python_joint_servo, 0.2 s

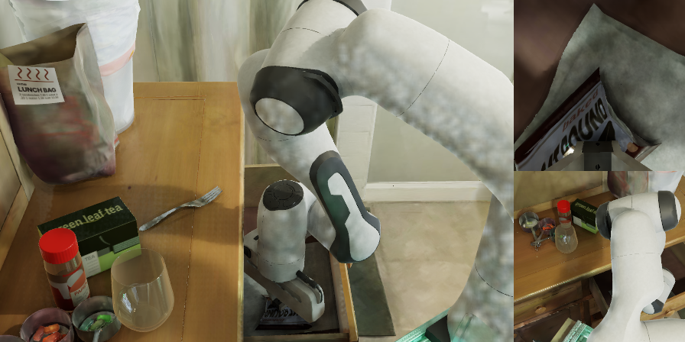R joints 37 64 -22 -127 -64 202 36, 352 147 -222, 1 0 -100, 99 16 1, 0. Camera -307 657 757, 65 -45 -61, -57 -82 0
arm.servo_j([0.651, 1.114, -0.383, -2.215, -1.124, 3.517, 0.624])
arm.gripper.move(0.000)

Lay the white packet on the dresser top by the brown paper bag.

arm.servo_j([0.554, 1.124, -0.356, -2.178, -1.081, 3.529, 0.720])
